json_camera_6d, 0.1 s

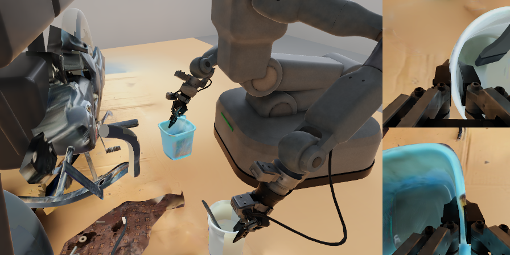R -98 -7 1321, -47 87 12, -43 -35 83, 6. L 114 295 777, -46 81 36, -34 -54 77, 8. Camera 800, 0 -87 -49
{"right": {"position": [-0.098, -0.007, 1.321], "rotation": [-0.768, -0.340, -0.543, -0.431, -0.353, 0.831], "gripper": 0.006}, "left": {"position": [0.114, 0.295, 0.777], "rotation": [-0.821, -0.230, -0.523, -0.341, -0.537, 0.771], "gripper": 0.008}}

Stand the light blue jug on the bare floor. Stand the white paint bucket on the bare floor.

{"right": {"position": [-0.097, -0.008, 1.322], "rotation": [-0.769, -0.341, -0.541, -0.431, -0.350, 0.832], "gripper": 0.000}, "left": {"position": [0.115, 0.294, 0.777], "rotation": [-0.819, -0.231, -0.525, -0.341, -0.539, 0.770], "gripper": 0.000}}
